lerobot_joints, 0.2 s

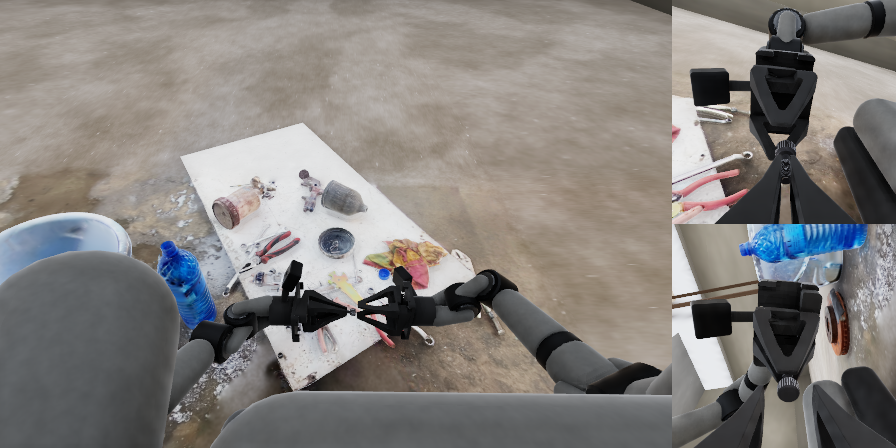R joints -5 21 -18 -73 60 74 -55, 404 1 187, 0 100 0, -17 0 -99, 29. L joints 5 36 -24 -84 31 -18 -77, 400 45 188, -1 -100 0, -97 1 26, 5. Torso joints 51. Base. Camera 64 58 767, 71 0 -71, 1 -100 1
{"right_j1.pos": -5.4, "right_j2.pos": 21.3, "right_j3.pos": -17.8, "right_j4.pos": -73.4, "right_j5.pos": 60.3, "right_j6.pos": 73.6, "right_j7.pos": -54.8, "right_grip.pos": 32, "left_j1.pos": 4.8, "left_j2.pos": 35.9, "left_j3.pos": -23.6, "left_j4.pos": -83.6, "left_j5.pos": 31.4, "left_j6.pos": -17.7, "left_j7.pos": -77.0, "left_grip.pos": 6, "t1.pos": 50.9, "forward.pos": 0.0, "left.pos": 0.0, "turn_left.pos": 0.0}

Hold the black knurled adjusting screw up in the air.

{"right_j1.pos": -5.1, "right_j2.pos": 20.7, "right_j3.pos": -17.7, "right_j4.pos": -73.7, "right_j5.pos": 60.9, "right_j6.pos": 73.8, "right_j7.pos": -53.5, "right_grip.pos": 33, "left_j1.pos": 4.7, "left_j2.pos": 35.9, "left_j3.pos": -23.6, "left_j4.pos": -83.6, "left_j5.pos": 31.4, "left_j6.pos": -17.7, "left_j7.pos": -77.0, "left_grip.pos": 0, "t1.pos": 50.9, "forward.pos": 0.0, "left.pos": 0.0, "turn_left.pos": 0.0}
